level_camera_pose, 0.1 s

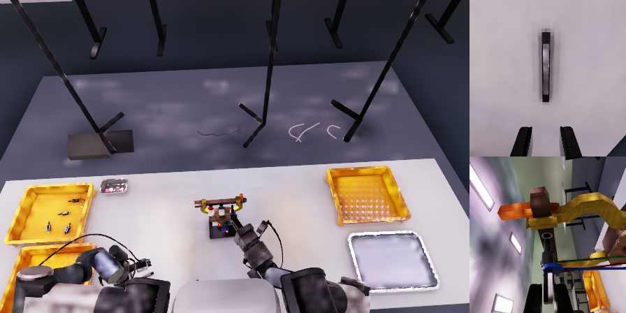R -11 1029 413, -56 -6 83, -14 99 -2, 8. L -453 1243 243, 1 100 0, 44 0 -90, 21. Camera 1317, -1 82 57, 100 1 0
R497757353444494583486599498008 L387811311501600500544500410021

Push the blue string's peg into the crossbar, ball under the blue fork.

R497757354444494583486599498000 L387811311501600500544500410022
